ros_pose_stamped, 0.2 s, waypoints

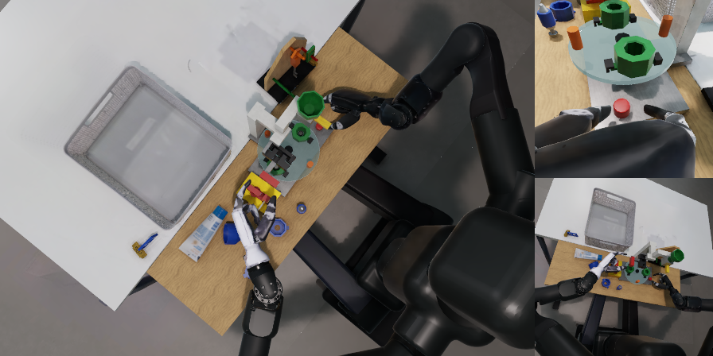R 407 -181 37, 23 84 -50, 97 -26 2, 35, tips -30 94 161, -35 147 176, -32 94 110, -52 98 108, -68 101 103. L 416 77 193, 0 -100 9, 100 0 -1, 57, tips -7 103 161, -6 180 165, 9 105 109, 27 109 111, 48 115 108. Camera 356 140 1351, 6 -8 -99, -81 -59 0
right_pose: {position: {x: 0.4068, y: -0.1811, z: 0.0371}, orientation: {x: -0.683, y: -0.532, z: -0.401, w: 0.299}}
right_gripper: {position: 0.0354}
right_thumb: {thumb_x: -0.0305, thumb_y: 0.0940, thumb_z: 0.1607}
right_index: {index_x: -0.0346, index_y: 0.1473, index_z: 0.1764}
right_middle: {middle_x: -0.0319, middle_y: 0.0939, middle_z: 0.1103}
right_ring: {ring_x: -0.0517, ring_y: 0.0977, ring_z: 0.1076}
right_little: {little_x: -0.0676, little_y: 0.1011, little_z: 0.1030}
left_pose: {position: {x: 0.4159, y: 0.0767, z: 0.1932}, orientation: {x: 0.475, y: 0.480, z: -0.523, w: 0.520}}
left_gripper: {position: 0.0567}
left_thumb: {thumb_x: -0.0071, thumb_y: 0.1026, thumb_z: 0.1613}
left_index: {index_x: -0.0064, index_y: 0.1802, index_z: 0.1653}
left_middle: {middle_x: 0.0091, middle_y: 0.1055, middle_z: 0.1090}
left_ring: {ring_x: 0.0273, ring_y: 0.1095, ring_z: 0.1108}
left_little: {little_x: 0.0478, little_y: 0.1152, little_z: 0.1080}

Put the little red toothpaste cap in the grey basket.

right_pose: {position: {x: 0.4077, y: -0.1679, z: 0.0205}, orientation: {x: -0.684, y: -0.530, z: -0.400, w: 0.303}}
right_gripper: {position: 0.0415}
right_thumb: {thumb_x: -0.0305, thumb_y: 0.0941, thumb_z: 0.1607}
right_index: {index_x: -0.0346, index_y: 0.1471, index_z: 0.1763}
left_pose: {position: {x: 0.4160, y: 0.0768, z: 0.1932}, orientation: {x: 0.475, y: 0.480, z: -0.523, w: 0.520}}
left_gripper: {position: 0.0607}
left_thumb: {thumb_x: -0.0070, thumb_y: 0.1030, thumb_z: 0.1612}
